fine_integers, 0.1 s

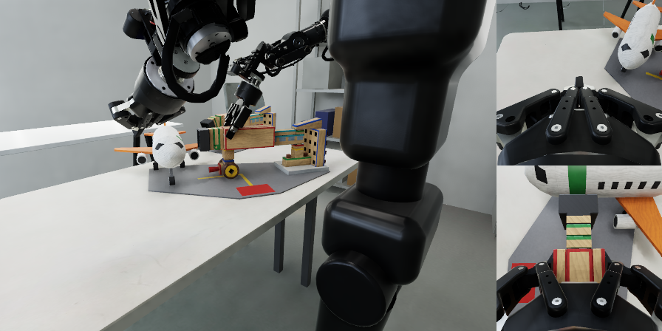R 460 -11 138, 27 44 -86, 84 -54 0, 64. L 350 332 210, 82 -7 -57, -8 -100 1, 0. Camera -131 587 296, 62 -73 -29, -77 -64 0
45975,-1134,13797,-24543,-13486,-6749,6421,35037,33197,20982,27449,-1007,14387,0

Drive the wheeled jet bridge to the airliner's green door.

46534,-272,13704,-24566,-13559,-6725,5462,35027,33214,20971,27463,-1012,14372,0
